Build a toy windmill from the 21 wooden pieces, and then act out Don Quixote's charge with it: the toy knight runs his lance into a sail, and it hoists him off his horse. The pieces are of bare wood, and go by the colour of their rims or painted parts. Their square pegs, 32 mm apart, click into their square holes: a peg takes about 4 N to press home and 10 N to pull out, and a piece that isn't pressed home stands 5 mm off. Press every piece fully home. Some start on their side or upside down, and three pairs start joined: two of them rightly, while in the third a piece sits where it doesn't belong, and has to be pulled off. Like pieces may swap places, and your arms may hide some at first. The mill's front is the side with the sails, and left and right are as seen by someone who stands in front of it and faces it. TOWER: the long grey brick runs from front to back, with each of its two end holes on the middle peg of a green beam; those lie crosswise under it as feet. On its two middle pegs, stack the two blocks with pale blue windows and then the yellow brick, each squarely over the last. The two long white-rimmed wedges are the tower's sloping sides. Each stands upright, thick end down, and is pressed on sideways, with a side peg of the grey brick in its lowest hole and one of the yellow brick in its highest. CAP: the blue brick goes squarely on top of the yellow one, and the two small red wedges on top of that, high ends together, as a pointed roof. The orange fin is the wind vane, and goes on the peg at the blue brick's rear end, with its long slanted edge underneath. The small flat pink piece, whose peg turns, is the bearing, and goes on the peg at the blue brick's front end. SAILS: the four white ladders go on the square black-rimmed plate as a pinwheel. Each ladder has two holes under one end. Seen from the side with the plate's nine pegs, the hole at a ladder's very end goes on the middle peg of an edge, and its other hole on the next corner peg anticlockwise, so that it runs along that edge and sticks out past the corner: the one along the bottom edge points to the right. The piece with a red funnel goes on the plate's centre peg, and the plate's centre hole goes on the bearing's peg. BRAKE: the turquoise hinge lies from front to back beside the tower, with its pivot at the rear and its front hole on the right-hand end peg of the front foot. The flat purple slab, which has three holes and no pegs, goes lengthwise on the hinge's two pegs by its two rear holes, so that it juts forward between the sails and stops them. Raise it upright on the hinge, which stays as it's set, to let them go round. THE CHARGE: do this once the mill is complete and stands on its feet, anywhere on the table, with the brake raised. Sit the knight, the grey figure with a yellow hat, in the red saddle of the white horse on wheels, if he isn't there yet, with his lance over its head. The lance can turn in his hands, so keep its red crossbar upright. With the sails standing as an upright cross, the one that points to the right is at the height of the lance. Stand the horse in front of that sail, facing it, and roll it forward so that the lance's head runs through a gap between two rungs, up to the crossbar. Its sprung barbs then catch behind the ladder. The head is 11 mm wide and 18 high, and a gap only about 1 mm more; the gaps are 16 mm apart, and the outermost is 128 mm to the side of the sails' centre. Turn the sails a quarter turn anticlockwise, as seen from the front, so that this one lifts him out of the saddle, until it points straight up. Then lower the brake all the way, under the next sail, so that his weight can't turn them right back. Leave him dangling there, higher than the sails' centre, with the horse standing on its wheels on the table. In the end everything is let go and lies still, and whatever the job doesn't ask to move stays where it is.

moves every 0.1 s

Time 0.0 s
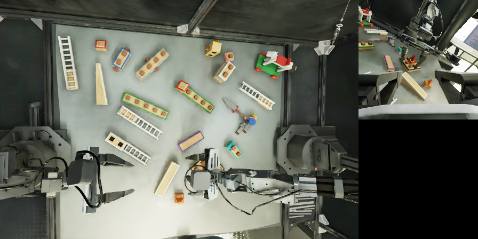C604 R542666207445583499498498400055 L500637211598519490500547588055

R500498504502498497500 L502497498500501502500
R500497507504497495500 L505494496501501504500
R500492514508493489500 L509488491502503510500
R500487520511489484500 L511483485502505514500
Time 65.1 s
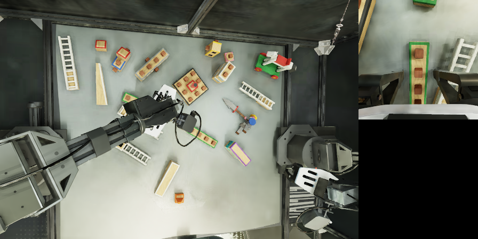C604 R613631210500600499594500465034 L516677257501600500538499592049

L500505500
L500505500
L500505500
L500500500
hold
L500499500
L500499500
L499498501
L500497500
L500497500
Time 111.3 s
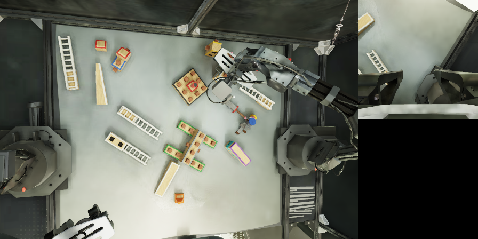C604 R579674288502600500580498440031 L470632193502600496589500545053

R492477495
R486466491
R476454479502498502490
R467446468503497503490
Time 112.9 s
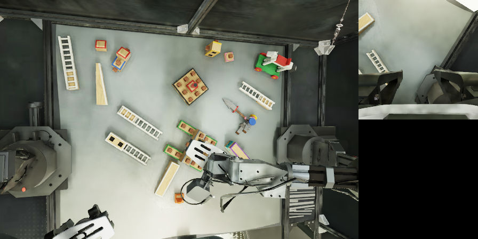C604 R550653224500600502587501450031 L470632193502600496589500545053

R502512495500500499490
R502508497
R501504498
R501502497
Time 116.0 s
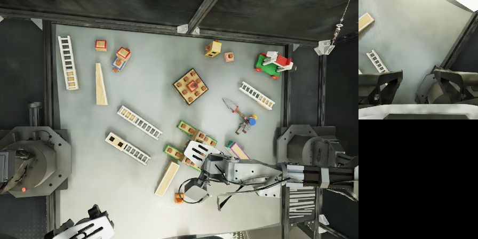C604 R550657223499600502587501450031 L470632193502600496589500545053

R503508500
R503508499
R503508499
R503508500
R503507500
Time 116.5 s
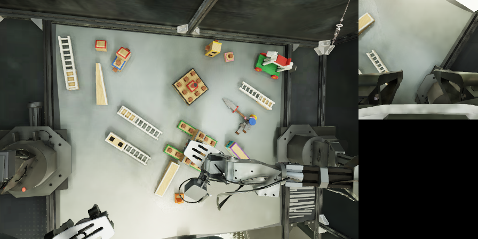C604 R550658223500600502587501450031 L470632193502600496589500545053

R502505500
R501504500
hold
hold
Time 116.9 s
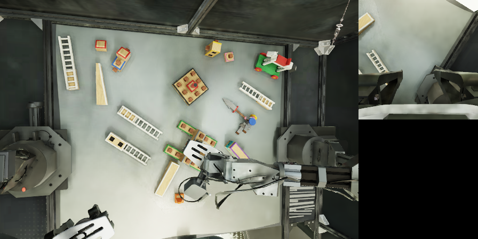C604 R550659223501600502587500450031 L470632193502600496589500545053

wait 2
R499500500
R499500500499501501490
R498501500
R499501500500500500490
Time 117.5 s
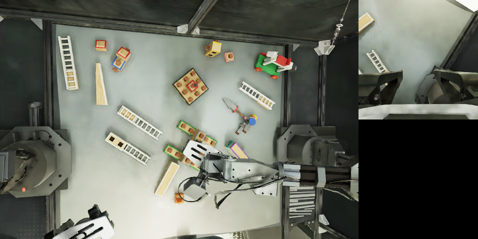C604 R550659223500600501587500450031 L470632193502600496589500545053

R500501501
R500503501
R500503501
R501504500500500499490
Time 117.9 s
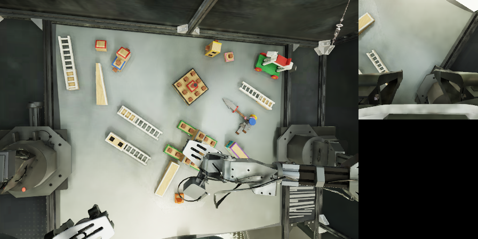C604 R550660223501600501587500450031 L470632193502600496589500545053

R501504501
R501504500
R502505501500500498490
R502506500
R503509500499500498490
R503510500499500497490
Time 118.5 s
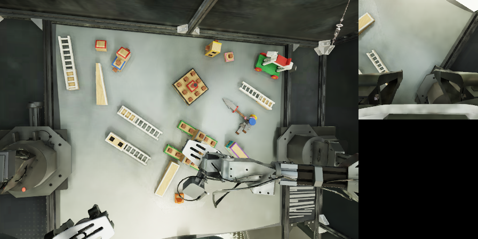C604 R550661223501600501587499450031 L470632193502600496589500545053

R504511500500501497490
R505512499499500497490
R506513500499500496490
R506513500499500497490
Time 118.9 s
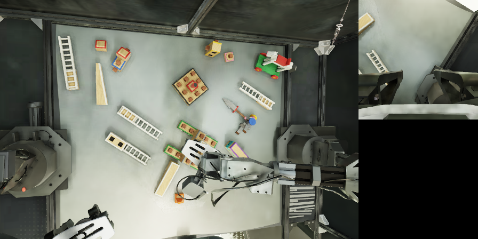C604 R550662223502600501587499450031 L470632193502600496589500545053

R507515500499500496490
R500500500500500500490
hold
R501502501
R502503501
R502503501500500499519
R501502501500500499519
R502503501500500499517
hold
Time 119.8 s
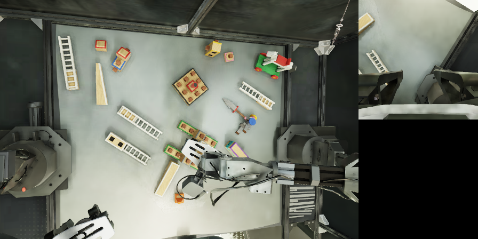C604 R551663223503600501587498450049 L470632193502600496589500545053

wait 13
R500497500
R499495500
R499490499
R498486500
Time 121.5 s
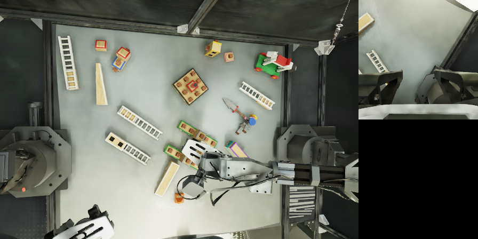C604 R551662223504600501587497450049 L470632193502600496589500545053

R497476501
R495468501
R491455508500499502500
R488447515500498503505
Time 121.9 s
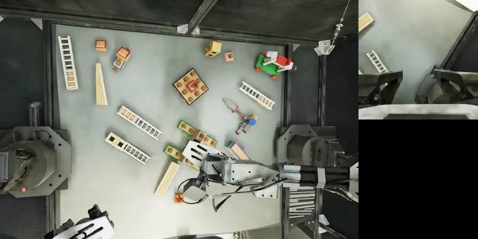C604 R550653224505600501587496451050 L470632193502600496589500545053

R489444531500497503505
R491445546500496503500
R495458562500496502500
R499473571500495501500
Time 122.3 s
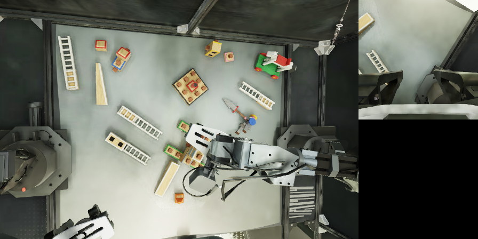C604 R547637239503600501590498457054 L470632193502600496589500545053

R504491576500494501500
R508501578500493501500
R513510577500494501500
R516514576500494501500
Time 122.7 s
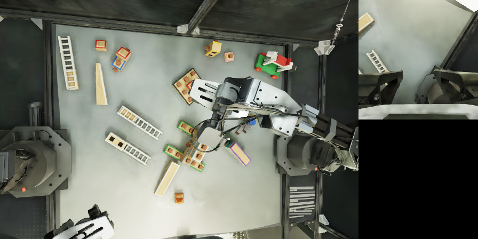C604 R550639266503600501594498467054 L470632193502600496589500545053

R520519574500494501500
R523521572500494501500
R527523570500494501500
R531524568500494501500
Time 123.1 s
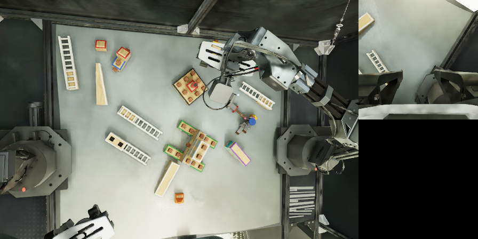C604 R558647291502600501597498476054 L470632193502600496589500545053

R530522560500495501500
R529519552500496501500
R522514537501497501500
R516509525
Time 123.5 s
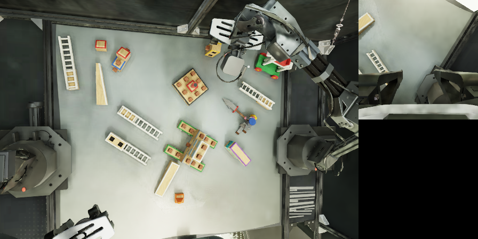C604 R568654308501600501598499480054 L470632193502600496589500545053

R508504513
R503502505
R501501501
R501499501
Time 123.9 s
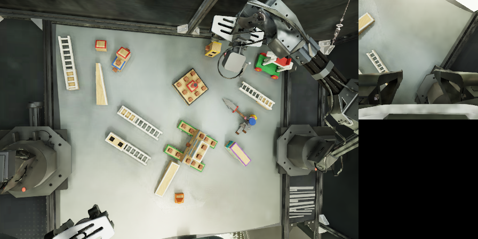C604 R569655310501600501598499481054 L470632193502600496589500545053

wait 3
R501499501
R501499501
hold
R501498501
hold
R500502501
R500505501500499500500
R499511501
R500517501
R501523500
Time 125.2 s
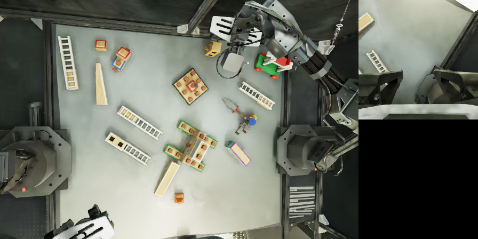C604 R568658310501600502598500482054 L470632193502600496589500545053

R502527499
R502524499
R503520498
R503515498
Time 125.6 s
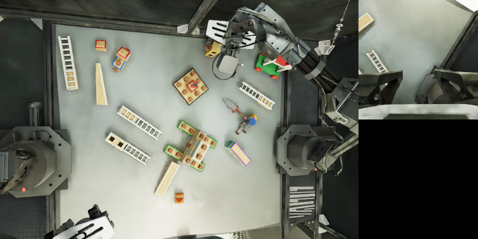C604 R568664310500600502598500482054 L470632193502600496589500545053

R503512499
R503509498
R503507498
R503505499
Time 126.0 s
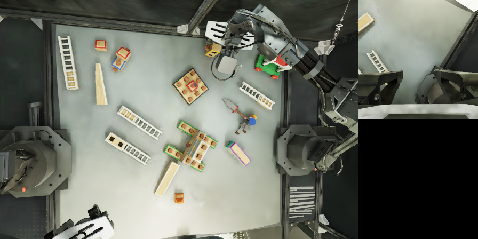C604 R568665310501600502598500482054 L470632193502600496589500545053

R503505499
R503505499
R502504498
R502504498
R501503499
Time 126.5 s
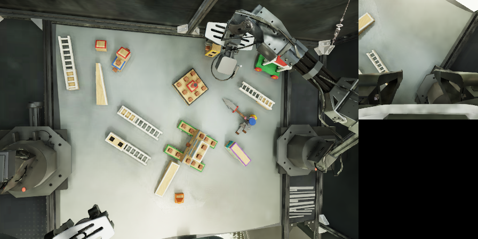C604 R568666310501600502598499482054 L470632193502600496589500545053

hold
hold
hold
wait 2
R499499500500500501460
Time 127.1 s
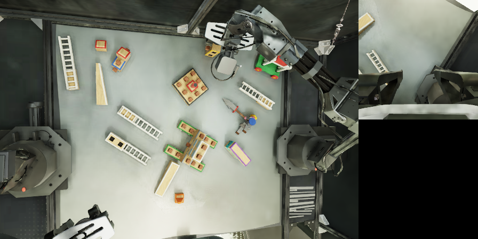C604 R569667310501600501598499482047 L470632193502600496589500545053

R500499500500500501460
R501500500499500500460
R500499500500500500470
R500499500500500500470
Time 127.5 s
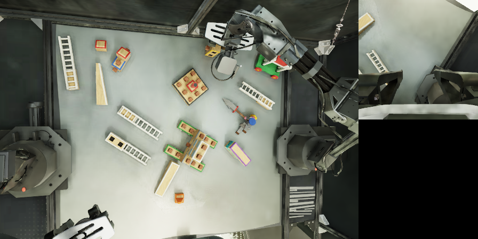C604 R569667310501600501598499482031 L470632193502600496589500545053

R500499499500500500470
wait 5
R500498500
R500497500
R499493500
R499489500
R495477498499504502490
R491466497498507503490
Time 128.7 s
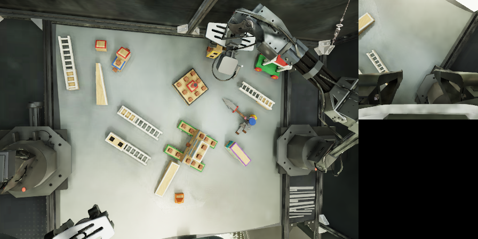C604 R569664309502600498598497480031 L470632193502600496589500545053

R486454486494516504490
R483448475490523505490
R480451455483533504490
R477454442478539504490
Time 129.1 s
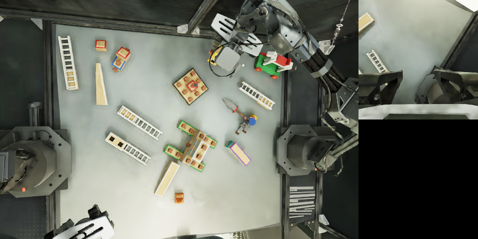C604 R566651299497598482584492447031 L470632193502600496589500545053

R476462432473542500490
R477468427470542496490
R481475426467542491490
R484478427465541487490
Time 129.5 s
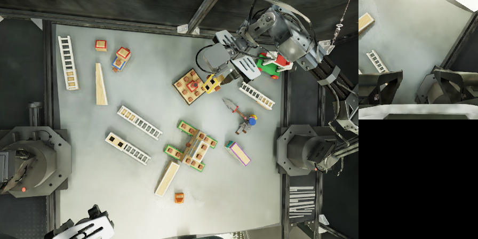C604 R560643275487586451541460418031 L470632193502600496589500545053

R486478431464539483490
R487478435464537480490
R488478439464534477490
R489478442464533474490
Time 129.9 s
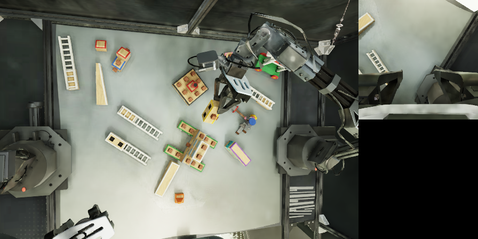C604 R557637253479564426484423438031 L470632193502600496589500545053

R489479448463530472490
R490479453463529471490
R491482459463526468490
R491483462463524467490
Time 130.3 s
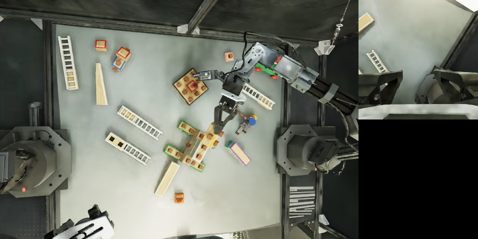C604 R555632238470537412436424491031 L470632193502600496589500545053

R491488467462522466490
R492491471461521465490
R493500477463518466490
R494505481464515468490
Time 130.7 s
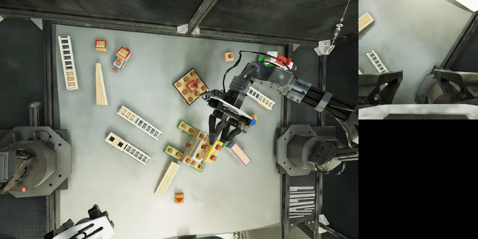C604 R553631230457511410413467537031 L470632193502600496589500545053

R495511485471511475490
R496518489477508480490
R497518493486505488490
R497518495492502494490
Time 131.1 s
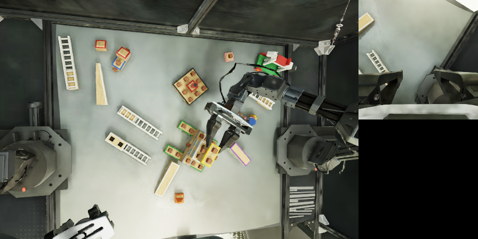C604 R553635227450500414414495550031 L470632193502600496589500545053

R498513497496501497490
R498511497498500498490
R498507497
R498506497
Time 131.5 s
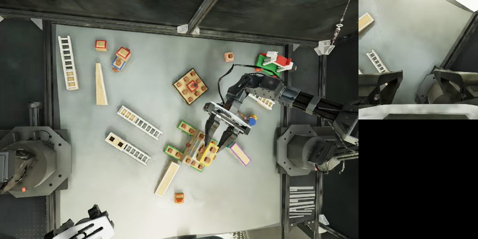C604 R553637227449500414414498551031 L470632193502600496589500545053

R498505497
R498505497
R498503497
R499502498
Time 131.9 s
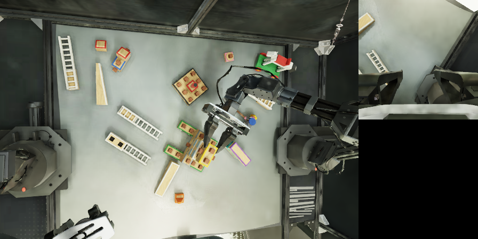C604 R552638226450499414414499550031 L470632193502600496589500545053

hold
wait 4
R500501500
R500502501
R500504500
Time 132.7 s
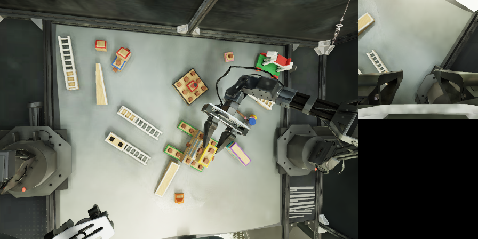C604 R552639226450499414414499550031 L470632193502600496589500545053

R499505500
R499505501499500500490
R499503501
R499501501
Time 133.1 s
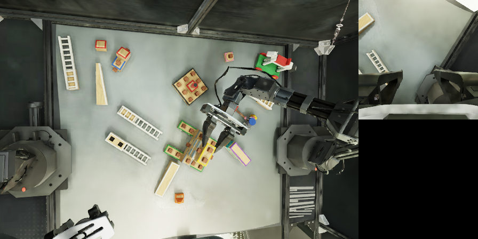C604 R552641226449499414414500551031 L470632193502600496589500545053

hold
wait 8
R500501500
R500503500499500499490
R500504501
